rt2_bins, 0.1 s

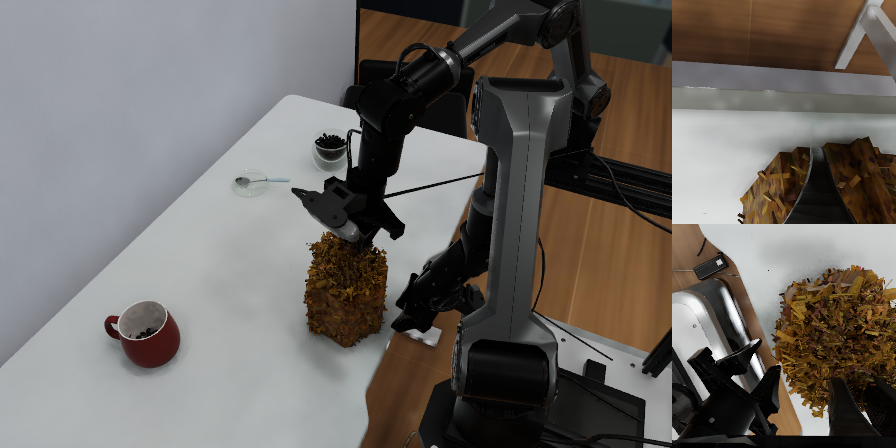R 244 116 205, 5 8 -100, 94 -35 2, 17. L 160 98 37, 48 19 -85, -20 97 11, 46. Camera 39 618 780, 31 -64 -71, -90 -43 0

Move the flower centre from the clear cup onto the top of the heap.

0 128 128 128 128 128 128 252 128 128 128 128 128 128 136
